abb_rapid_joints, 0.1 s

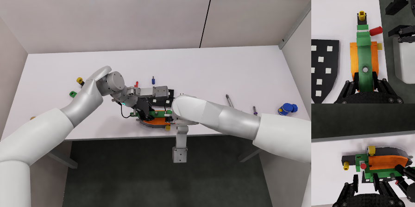R joints 92 30 -99 -97 -23 -19 70, 464 -75 129, 29 3 -96, -2 100 2, 30. L joints -79 24 90 -62 -32 27 -58, 513 17 83, 0 -49 -87, -100 0 0, 26. Camera 147 -7 867, 47 1 -88, 0 -100 -1
T_ROB_R: MoveAbsJ [91.7,30.1,-99.4,-96.7,-23.2,-18.7,69.9], vmax, fine, tool0;
T_ROB_R: g_MoveTo 29.6;
T_ROB_L: MoveAbsJ [-79.1,23.9,90.5,-62.0,-32.5,27.1,-58.5], vmax, fine, tool0;
T_ROB_L: g_MoveTo 26.0;

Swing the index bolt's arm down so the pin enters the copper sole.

T_ROB_R: MoveAbsJ [91.6,30.2,-99.8,-96.6,-23.6,-18.9,69.8], vmax, fine, tool0;
T_ROB_R: g_MoveTo 28.5;
T_ROB_L: g_MoveTo 0.0;
